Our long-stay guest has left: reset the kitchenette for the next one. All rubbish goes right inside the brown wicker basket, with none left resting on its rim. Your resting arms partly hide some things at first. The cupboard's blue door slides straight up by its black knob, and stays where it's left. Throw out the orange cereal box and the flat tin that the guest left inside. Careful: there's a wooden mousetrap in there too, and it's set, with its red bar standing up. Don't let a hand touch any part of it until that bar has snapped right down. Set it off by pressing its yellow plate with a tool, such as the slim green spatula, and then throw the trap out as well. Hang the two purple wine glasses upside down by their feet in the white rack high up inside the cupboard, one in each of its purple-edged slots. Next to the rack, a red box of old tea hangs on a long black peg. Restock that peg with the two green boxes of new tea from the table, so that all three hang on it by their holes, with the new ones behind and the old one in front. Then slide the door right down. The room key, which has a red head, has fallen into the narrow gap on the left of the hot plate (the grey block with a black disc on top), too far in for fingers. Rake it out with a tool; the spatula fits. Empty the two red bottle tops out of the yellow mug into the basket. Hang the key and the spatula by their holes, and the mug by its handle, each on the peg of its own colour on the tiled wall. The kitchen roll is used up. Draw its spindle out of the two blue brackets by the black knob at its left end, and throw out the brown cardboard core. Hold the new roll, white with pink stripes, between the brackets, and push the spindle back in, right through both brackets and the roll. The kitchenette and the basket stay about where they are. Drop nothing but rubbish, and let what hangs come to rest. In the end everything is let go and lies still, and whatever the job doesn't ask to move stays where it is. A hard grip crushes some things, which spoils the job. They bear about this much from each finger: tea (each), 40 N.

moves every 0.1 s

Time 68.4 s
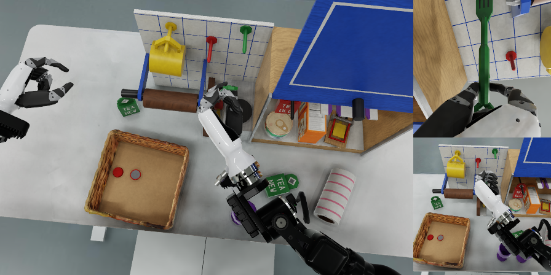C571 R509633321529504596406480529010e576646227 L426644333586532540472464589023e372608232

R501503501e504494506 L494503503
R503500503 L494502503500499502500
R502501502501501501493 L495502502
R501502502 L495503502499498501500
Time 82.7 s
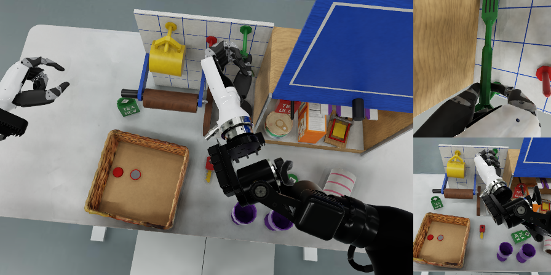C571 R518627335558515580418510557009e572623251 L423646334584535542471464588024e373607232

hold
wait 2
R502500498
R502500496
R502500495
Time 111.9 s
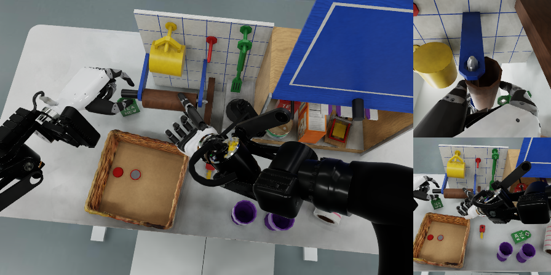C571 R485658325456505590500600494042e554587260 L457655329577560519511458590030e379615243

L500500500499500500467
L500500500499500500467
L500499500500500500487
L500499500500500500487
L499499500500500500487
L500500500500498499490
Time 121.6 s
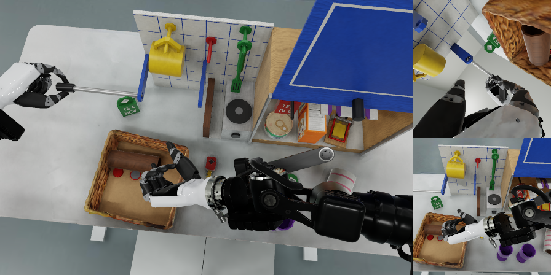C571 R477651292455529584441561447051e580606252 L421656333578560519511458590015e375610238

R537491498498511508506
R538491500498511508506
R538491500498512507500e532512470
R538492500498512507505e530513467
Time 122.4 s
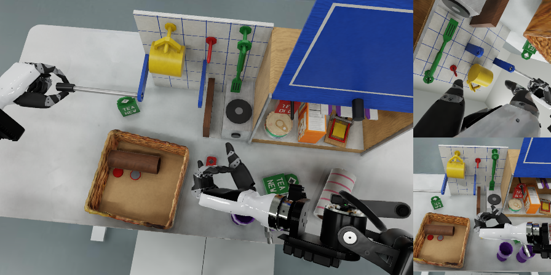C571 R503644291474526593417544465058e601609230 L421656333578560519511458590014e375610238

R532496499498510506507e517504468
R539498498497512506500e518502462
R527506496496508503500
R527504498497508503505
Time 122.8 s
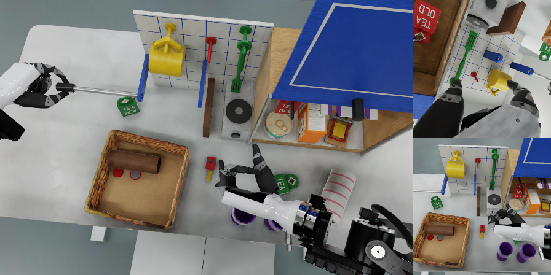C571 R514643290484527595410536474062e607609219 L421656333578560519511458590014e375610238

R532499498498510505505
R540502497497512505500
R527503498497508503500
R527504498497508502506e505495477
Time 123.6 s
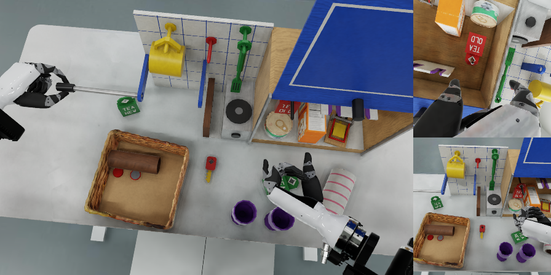C571 R537643288505532595403524497067e611600200 L421656333578560519511458590014e375610238

R532505494497511503507
R537508493496513503500
R536511492496513502505
R536523486491514503505
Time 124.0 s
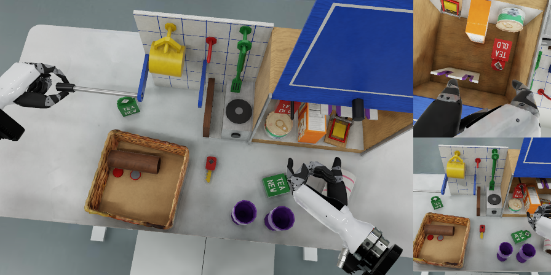C571 R551642288519532593403520513072e611597191 L421656333578560519511458590014e375610238

R532522486491513503500e494519464
R532536479488515505500e492519465
R530539477487515505500
R524525484492512503500
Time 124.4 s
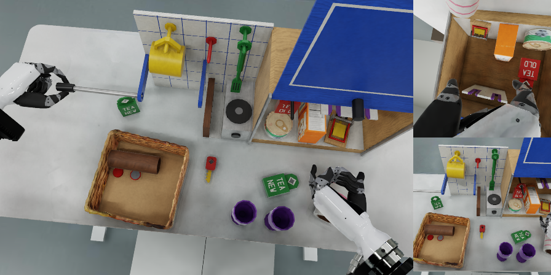C571 R563650282535543584406518530073e608605179 L421656333578560519511458590014e375610238

R518529484491512504500
R519528486490513503500e489523481
R513520490493509503500e489523483
R507523489492508503500
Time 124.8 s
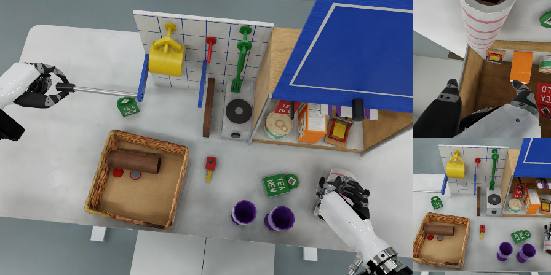C571 R570661277544554572411519541073e604612173 L421656333578560519511458590014e375610238

R506527489490508502500
R504518494494506502500e490522494
R501514497495504502500e489524496
R499517495493504502500
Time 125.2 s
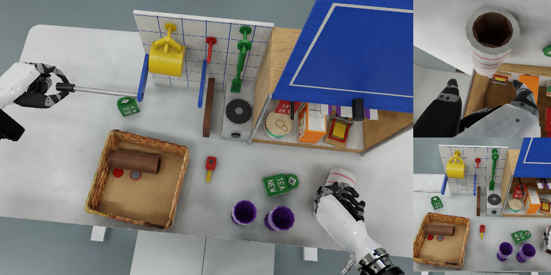C571 R571669274548562561414522545073e601619171 L421656333578560519511458590014e375610238

R498514497494503502500
R499509499496502501500
R499507500497502500500e491517499
R499506500497502500500e490517498
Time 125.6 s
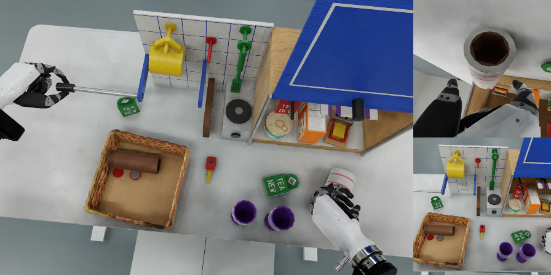C571 R571674273550567556415525546073e599624172 L421656333578560519511458590014e375610238

R497506500
R499505500498501501500
R499505499
R499504499498501500500
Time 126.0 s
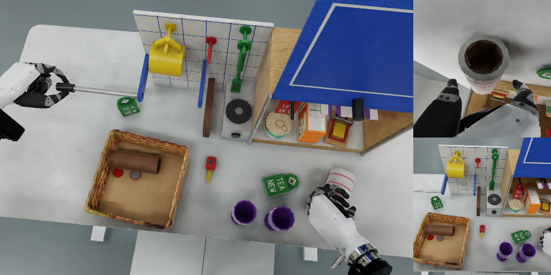C571 R570676273549569554415525546073e598627173 L421656333578560519511458590014e375610238

R500505499
R500502500
hold
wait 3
R504502506499500500500
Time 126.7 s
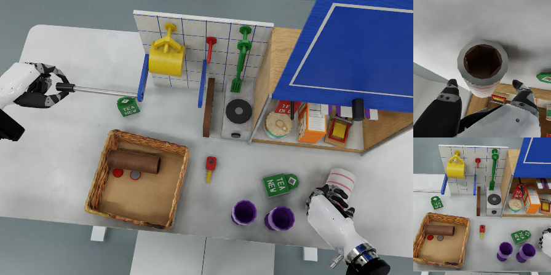C571 R570678272550570552415526547073e598628174 L421656333578560519511458590014e375610238

R508505512
R508505514
R507504512
R506504510
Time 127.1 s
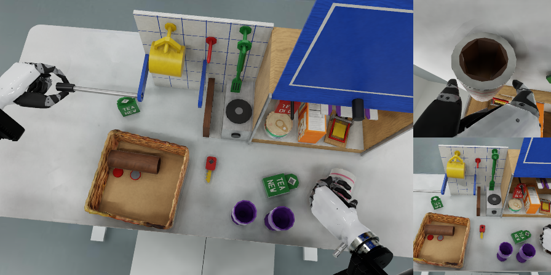C571 R573680277550570551415526547073e598629177 L421656333578560519511458590014e375610238

R506505509
R503503506500500500460
R501500503500500500460
R499499500500500501460
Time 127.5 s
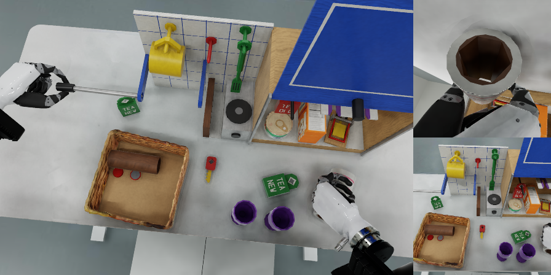C571 R574680279550570551415526547055e598630179 L421656333578560519511458590014e375610238

R500500500500500500460
R499501499500500500460
R495494495
R492487490
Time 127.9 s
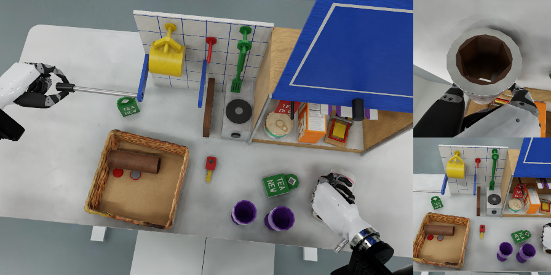C571 R573678278550570552415525547055e598630178 L421656333578560519511458590014e375610238

R490484487
R490484485
R488483484
R487484484
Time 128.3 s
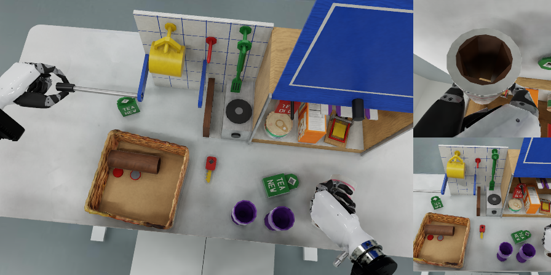C571 R569671273550569552416526547055e597629174 L421656333578560519511458590014e375610238

R492492490
R497499497
hold
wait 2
R503492502503498499490
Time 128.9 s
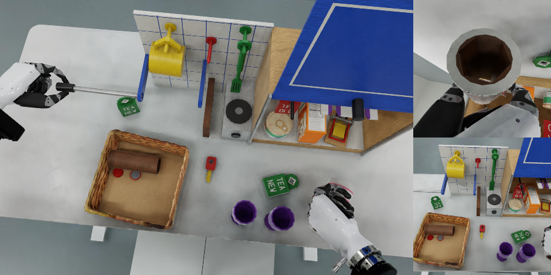C571 R567670271550570552415526547055e596629173 L421656333578560519511458590014e375610238

R506484505507497498490
R504482504508495498490
R504480504509493497490
R500479505510490497490
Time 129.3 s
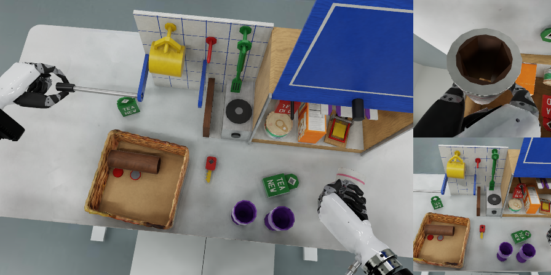C571 R570659275547558566412523542055e595627168 L421656333578560519511458590014e375610238

R498477506511488495490
R496478506511487494490e510478496
R493480506510486493490e511478499
R490483505509486492490
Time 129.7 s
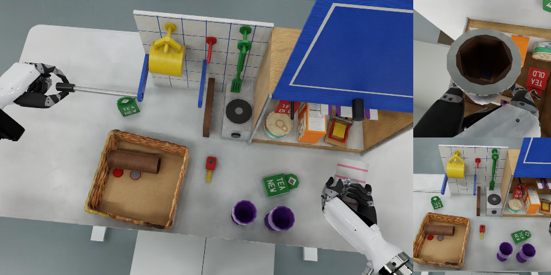C571 R567650278536542583407525528055e597621167 L421656333578560519511458590014e375610238

R486483506509486492490
R483484506509485492490
R481484507509485491490e512487512
R479486507509485491490e515483516
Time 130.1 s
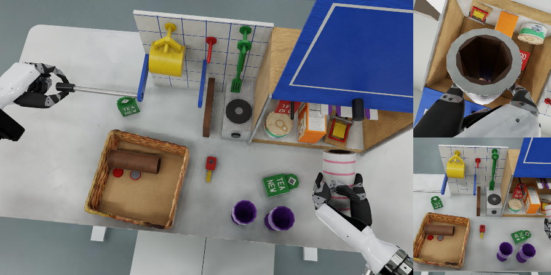C571 R559644280521527594406533512055e600618170 L421656333578560519511458590014e375610238

R478487507509484490490
R475488506509485490490
R473487507510485490490e513488524
R470487507510485490490e515485528
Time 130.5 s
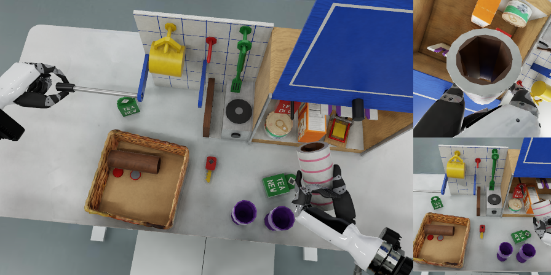C571 R549641282505516599410543497055e605616177 L421656333578560519511458590014e375610238

R473488509510486487490
R470487510511486488490
R467488510511486489490e505503534
R465489510511487489490e504501538
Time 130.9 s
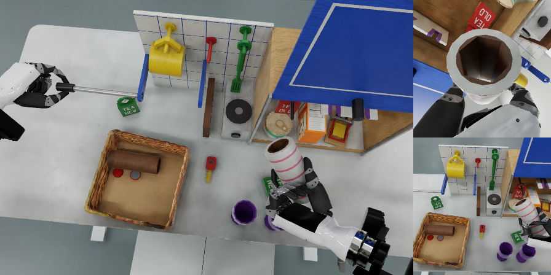C571 R535640284484505599422561484055e608616190 L421656333578560519511458590014e375610238

R467486512512487487490
R479488508508492493490
R477491508508493494490
R470499508508491490490e496501538
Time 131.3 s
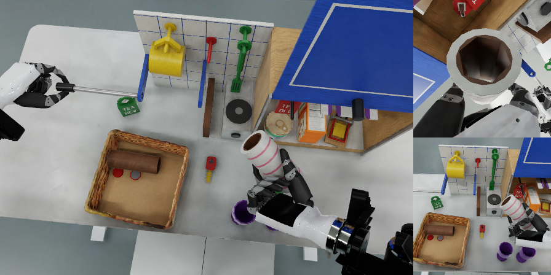C571 R525640286471499596435573481055e607620202 L421656333578560519511458590014e375610238

R475493507507493494490e499491532
R478488512509494492490
R471497511509492488490
R473494508507492493490
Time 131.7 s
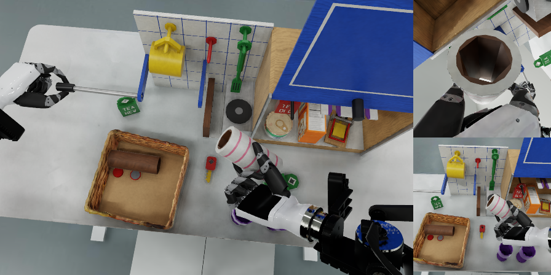C571 R515639290461494592447583483055e604620217 L421656333578560519511458590014e375610238

R472496509507493493490e490492535
R469502511508493489490e485488543
R474491514510494492490
R472496512508494492490
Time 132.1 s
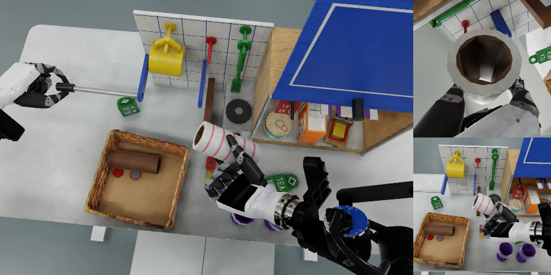C571 R504641294452492587460591486055e598618230 L421656333578560519511458590014e375610238

R468504512507495489490e475490539
R470501511507495491490e478483536
R471495515509495491490
R470503518509496489490
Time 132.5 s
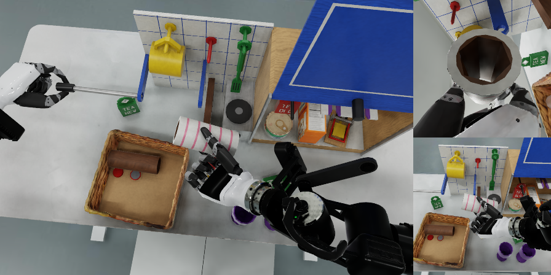C571 R494644300446493584476597493055e589614243 L421656333578560519511458590014e375610238

R469504514507495491490
R470506515507496491490e468481527
R473508517507498490490e467476526
R475498519508498492490
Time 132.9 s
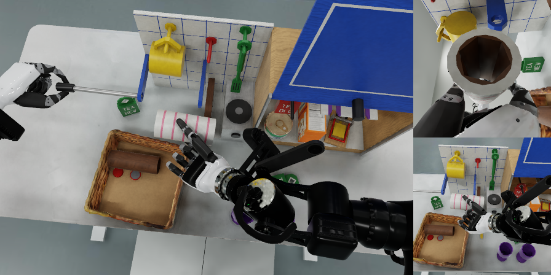C571 R483648306442494581490600501055e576609253 L421656333578560519511458590014e375610238

R479501514506498494490
R484505510505498495490
R487505508504499496490e481482510
R490504506502500497490e484477509
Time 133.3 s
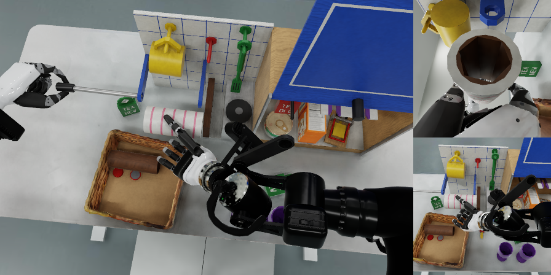C571 R478652310440494580498600505055e568606257 L421656333578560519511458590014e375610238

R491494509504499499490
R494498507503499499490
R496502505e489486504
R495502504501500498490e487482504
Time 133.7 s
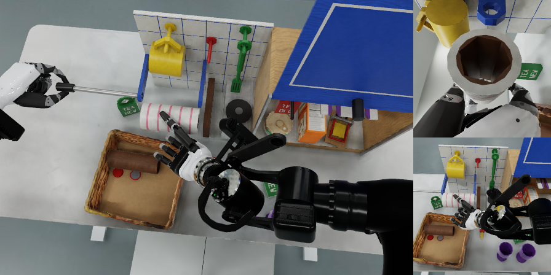C571 R476653313440494580500600507055e564601259 L421656333578560519511458590014e375610238

R494495506503500498490
R495498505503500499490
R496501504
R498500502e493490502
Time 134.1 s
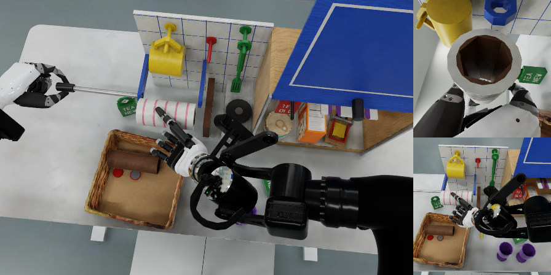C571 R475653314440493580501600510055e561599260 L421656333578560519511458590014e375610238

Re495489501
R497494501
R498498500
hold
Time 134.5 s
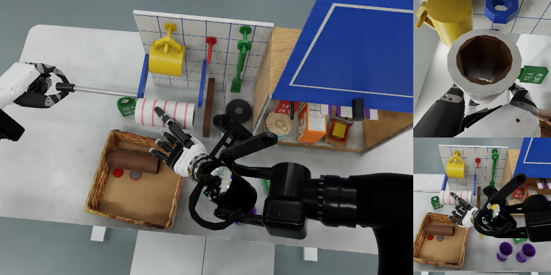C571 R474652314440492579501599510055e560597260 L421656333578560519511458590014e375610238

hold
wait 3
R502500505500501498490
R504500510500502496490
R503499512
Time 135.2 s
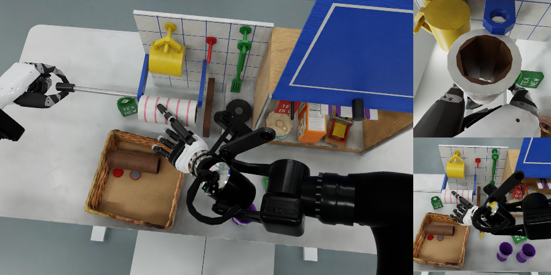C571 R476653317441494581504599510055e559596261 L421656333578560519511458590014e375610238

R501498512e493488501
R501499512e493488501
R501495512
R501497510
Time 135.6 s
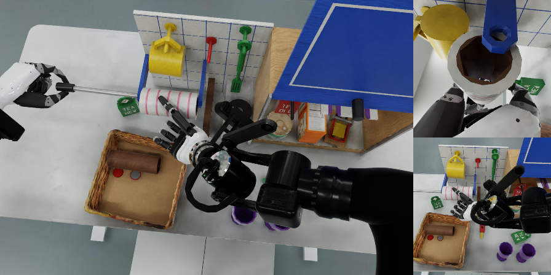C571 R476653321441495581504599510055e557593261 L421656333578560519511458590014e375610238

R500499505
R500500504
R500500505
R501500506
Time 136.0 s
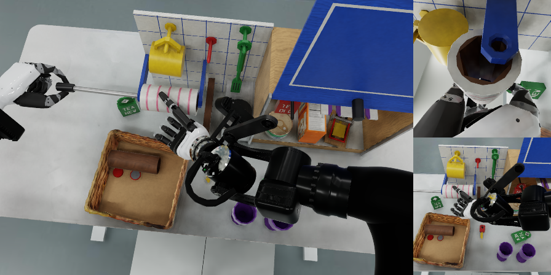C571 R476653323441494581504599510055e557593261 L421656333578560519511458590014e375610238

R501500506
R500500504e496495500
Re497495500
R500498501
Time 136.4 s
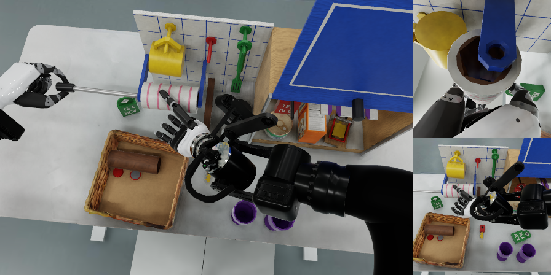C571 R476653325441495581505599510055e556592261 L421656333578560519511458590014e375610238

R500498501
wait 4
L509498498500499502490
L518495496500498503490
L525496495
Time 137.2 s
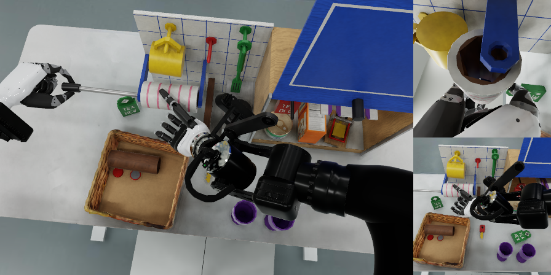C571 R476653325441495580505599510055e556592261 L426655332576562521510458590014e374608237

L525499496
L526499497
L527499497
L527499497
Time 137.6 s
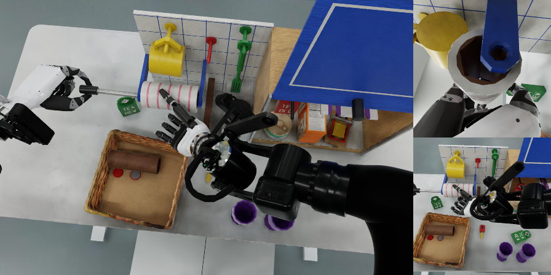C571 R476653325441495580505599510055e556592261 L436656331575562521510458590014e375609237

L526498497
L517498498
L514498498
L515499498
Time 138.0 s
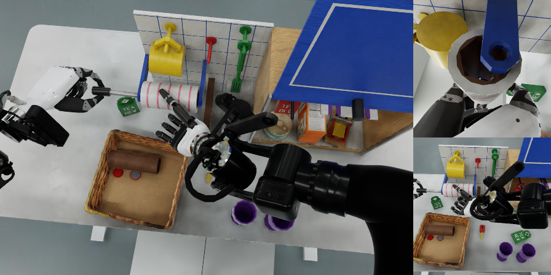C571 R476653325441495580505599510055e556592261 L442656330575562521510458590014e375610239

L512499499
L510499499
L511498499
L511498499
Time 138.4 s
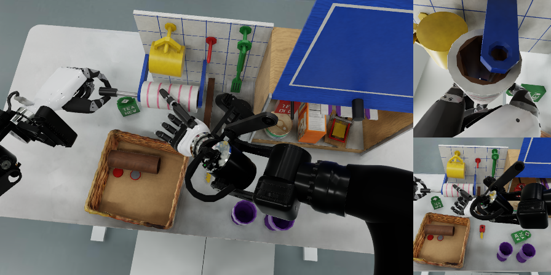C571 R476653325441495580505599510055e556592261 L445656329575562521510458590014e376611239

L508498499
L508498499
L510498498
L511498498
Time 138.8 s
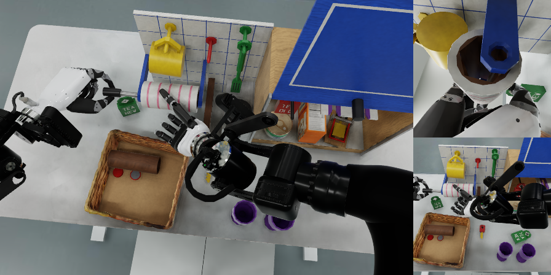C571 R477653325441495580505599510055e556592261 L447656329575563521509459591014e376611240

L511498498
L508498499
L505497499
L504497499
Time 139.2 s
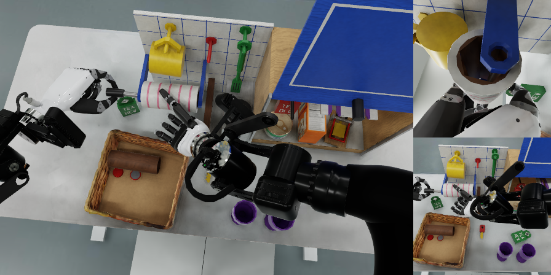C571 R477653325441495580505599510055e556592261 L449656329575563521509459591014e377612241

L504497499
L504497499
L504497499
L504498499
L503498499
L506498499
L509498498
L509498498
L508497499
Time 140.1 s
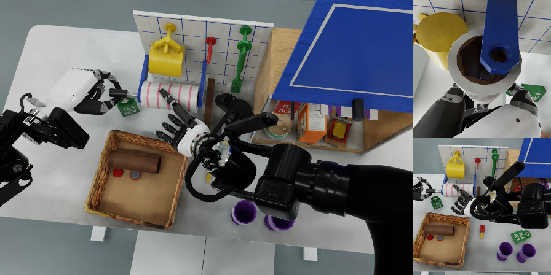C571 R476653325441495580505599510055e556592261 L451656329575563521510459591014e377612241

L509497499
L508497499
L509497499
L510497499
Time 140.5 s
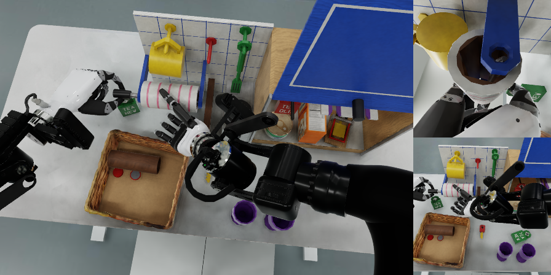C571 R476653325441494580504599510055e556592261 L453656328575563520510459591014e377613242

L509497499
L509496500
L510496500
L509496500
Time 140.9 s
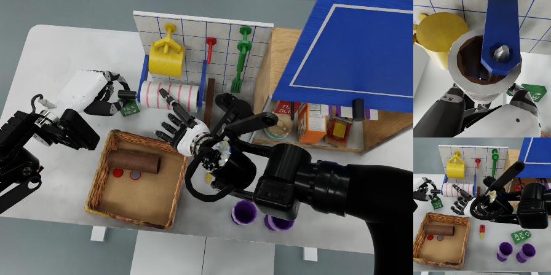C571 R476653325441494580504599510055e556592261 L456656328575563520510459591014e378614243

L505496500
L503496500
L502496500
L502496500
L502496501
L502496501
L502496500
L502496500
L500500500500500500490
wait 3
R500506500 L500500500500500500524
R500511500 L500500500500500500524
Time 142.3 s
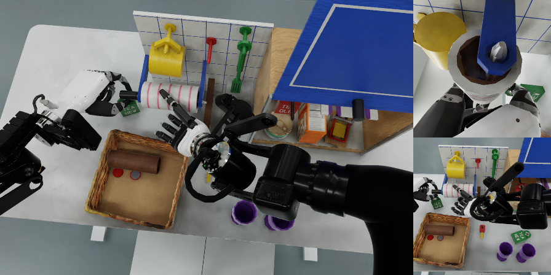C571 R476654325441494580505599511055e556593261 L457656328576562520510458590022e378614243

R500509500499500501518 L500500500500500500515
R500503500499500501518 L496504501499499501505
R500500501500500500513 L496504501
R500500501500501500505 L497504501
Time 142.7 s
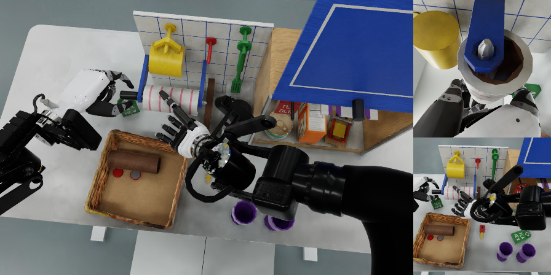C571 R476656325440495580505599510064e555594261 L457656328576562520510458590029e378614243

L498503500
L499502500
hold
L495490496
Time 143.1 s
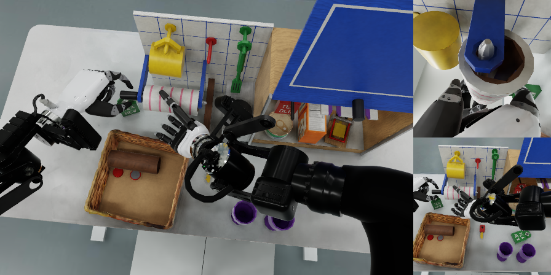C571 R476655325441495580505599510065e555594261 L456656328575563520510459591029e378613242

L491480491
R498500488 L485475492501498498500
R495499477 L482478493501496496500
R496498475498499501500 L474485499500494493500
